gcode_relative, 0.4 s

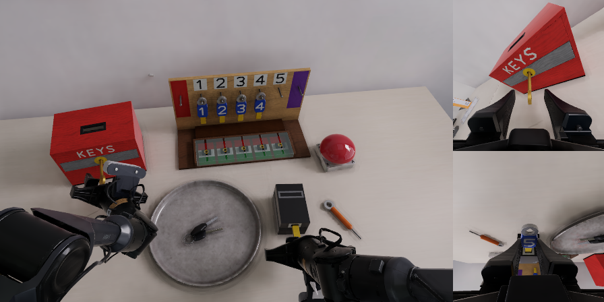R 236 -156 60, 51 -5 -86, 9 100 0, 28. L 440 269 74, 80 49 -34, 19 -75 -64, 58. Camera 14 24 698, 61 -7 -79, -12 -99 0

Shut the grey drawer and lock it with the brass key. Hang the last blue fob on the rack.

T1 G91 G1 X1.1 Y-1.5 Z-1.9 A0.0 B0.1 C-0.1 S0.0
T2 G91 G1 X0.0 Y0.0 Z0.0 A0.0 B0.0 C0.0 S57.9
